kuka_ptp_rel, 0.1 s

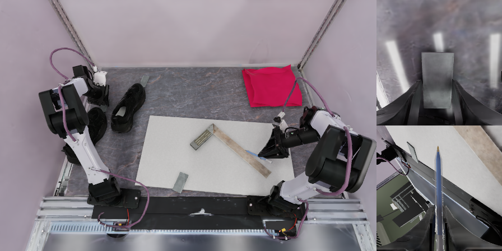R joints -22 90 52 -75 -45 -18, 167 -253 115, -2 77 -64, -22 -63 -75, 9. L joints 23 122 86 -27 11 25, 442 466 19, 46 -1 -89, -8 -100 -3, 37. Camera -139 -13 851, 49 5 -87, 6 -100 -3

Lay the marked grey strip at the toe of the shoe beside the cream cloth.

R: GRIP(0.0)
L: PTP_REL {A1 -0.02, A2 0.11, A3 0.17, A4 -0.15, A5 0.01, A6 0.00}
L: GRIP(22.6)
